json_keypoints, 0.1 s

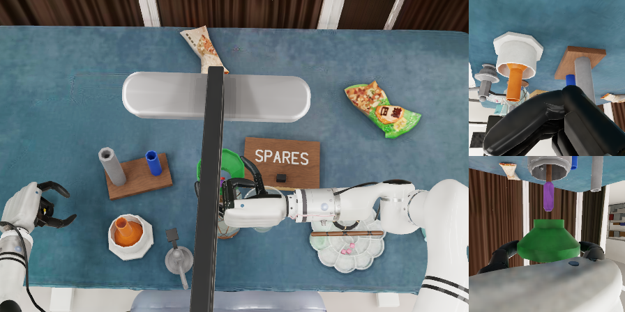R 388 4 303, 83 50 -25, -52 86 -1, 85, tips -2 81 136, -11 156 146, -18 70 92, -34 75 80, -51 77 69. L 376 324 146, 28 -71 -65, 92 38 -2, 43, tips 0 93 124, 16 131 147, 20 69 88, 37 74 78, 53 77 69. Camera 7 -18 1209, 42 0 -91, 0 -100 0
{"right": {"points": [288.8, -55.3, 334.0, 415.5, -40.9, 303.8, 361.2, 49.4, 303.0], "thumb": [-1.7, 81.2, 136.2], "index": [-10.7, 155.8, 146.1], "middle": [-17.9, 69.5, 92.4], "ring": [-34.4, 74.7, 80.3], "little": [-50.5, 77.0, 69.2]}, "left": {"points": [342.9, 409.0, 224.1, 405.3, 336.3, 145.2, 347.6, 312.3, 146.6], "thumb": [-0.5, 93.3, 123.9], "index": [16.5, 130.9, 146.9], "middle": [20.5, 68.8, 87.5], "ring": [37.1, 73.7, 77.7], "little": [53.1, 77.5, 69.1]}}

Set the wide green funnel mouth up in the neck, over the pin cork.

{"right": {"points": [288.7, -55.4, 334.0, 411.3, -34.0, 303.8, 365.3, 42.4, 303.0], "thumb": [-1.7, 81.1, 136.3], "index": [-10.7, 156.2, 146.0]}, "left": {"points": [359.9, 428.7, 227.2, 412.9, 366.8, 134.9, 361.5, 346.8, 135.3], "thumb": [-0.6, 94.1, 123.0], "index": [16.5, 129.6, 146.7]}}
